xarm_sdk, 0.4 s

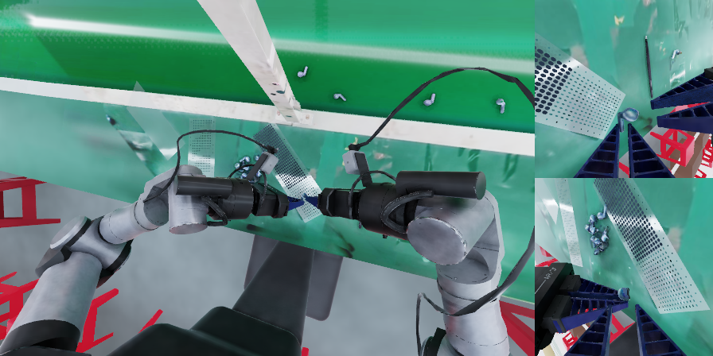R 296 -60 115, -8 71 -70, 9 -69 -72, 27. L 277 -30 88, 10 -70 -71, -10 -72 69, 11. Camera 365 -74 686, -8 23 -97, 21 -95 -24
right.set_servo_cartesian([296.4, -60.2, 114.7, -134.3, -0.7, 6.7])
right.set_gripper_position(218)
left.set_servo_cartesian([277.1, -29.7, 88.1, 135.8, -8.1, 0.0])
left.set_gripper_position(89)

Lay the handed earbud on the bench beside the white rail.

right.set_servo_cartesian([293.3, -39.1, 95.1, -134.7, -0.6, 7.2])
right.set_gripper_position(0)
left.set_servo_cartesian([277.2, -29.5, 88.1, 135.8, -8.1, 0.1])
left.set_gripper_position(0)
